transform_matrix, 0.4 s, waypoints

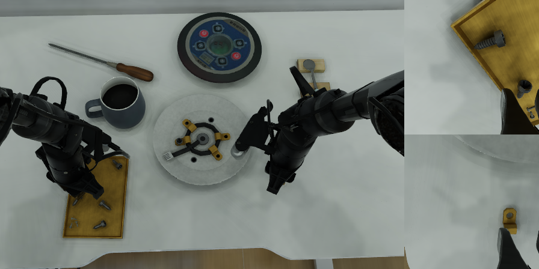R 286 -146 54, 0 0 -100, 88 -47 0, 30. L 271 254 37, -14 10 -98, -61 -79 1, 26. Camera 8 34 863, 41 -4 -91, -5 -100 2
right matrix: 0.473 0.881 -0.004 0.286 0.881 -0.473 -0.002 -0.146 -0.004 -0.003 -1.000 0.054; gripper: 0.030
left matrix: 0.780 -0.608 -0.144 0.271 -0.600 -0.794 0.104 0.254 -0.177 0.006 -0.984 0.037; gripper: 0.026

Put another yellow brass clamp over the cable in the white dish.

right matrix: 0.473 0.881 0.003 0.288 0.881 -0.473 -0.004 -0.146 -0.002 0.005 -1.000 0.009; gripper: 0.031
left matrix: 0.780 -0.609 -0.145 0.271 -0.600 -0.793 0.104 0.254 -0.179 0.006 -0.984 0.036
